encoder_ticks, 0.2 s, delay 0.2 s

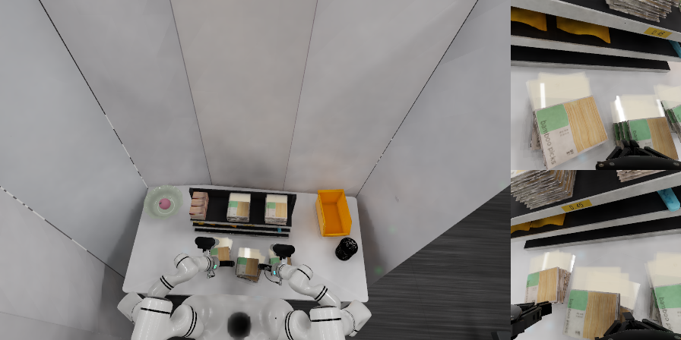R joints 9 103 -129 -115 -152 -66 231, 280 -68 88, 33 40 -86, 10 -92 -39, 0. L joints -9 -105 119 111 143 69 -214, 286 77 86, 29 -43 -85, -18 -90 39, 0. Camera -99 -35 1416, 56 2 -83, 5 -100 1
2152,3224,582,743,318,1299,4673,0,1950,848,3405,3312,3672,2832,-391,0

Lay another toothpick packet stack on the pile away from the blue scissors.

2137,3232,565,779,306,1339,4658,0,1960,839,3419,3273,3677,2795,-363,0
